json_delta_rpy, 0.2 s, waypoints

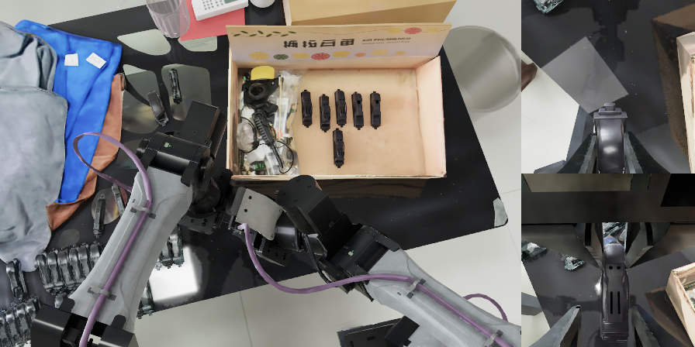R 245 1 188, 37 66 -65, 87 -50 -2, 34. L 276 43 183, -9 -15 -98, 86 -50 -1, 17. Camera 96 5 1005, 27 -6 -96, -21 -98 0

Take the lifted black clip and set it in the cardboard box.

{"right": {"position": {"x": 5.1, "y": -0.4, "z": -5.9}, "rotation": {"roll": -0.8, "pitch": 0.4, "yaw": -1.2}, "grip": 0.38}, "left": {"position": {"x": -0.1, "y": 0.1, "z": -0.1}, "rotation": {"roll": 0.0, "pitch": -0.2, "yaw": -0.6}, "grip": 0.15}}
